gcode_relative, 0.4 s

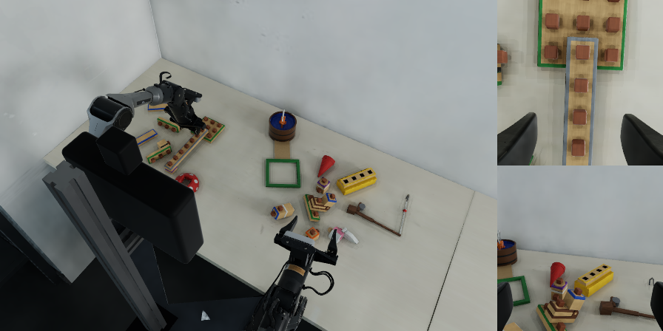R 186 -273 226, 99 12 -5, 13 -99 5, 98. L 386 302 99, 25 0 -97, 0 -100 1, 58. Camera -346 -411 1176, 51 33 -79, 53 -85 -1

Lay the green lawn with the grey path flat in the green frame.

T2 G91 G1 X3.2 Y-0.6 Z-10.5 A0.0 B0.0 C0.0 S57.2
